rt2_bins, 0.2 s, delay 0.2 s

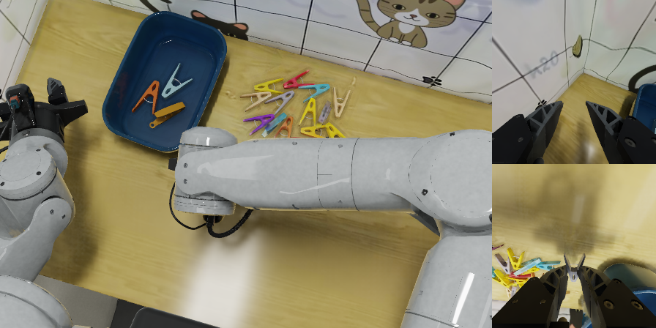R 327 83 55, 27 4 -96, -17 99 -1, 18. L 347 397 119, 69 46 -56, 55 -83 0, 37. Camera 103 -20 1035, 23 7 -97, 28 -96 0

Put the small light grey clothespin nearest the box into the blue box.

0 135 139 149 134 126 130 255 128 128 128 128 128 128 132
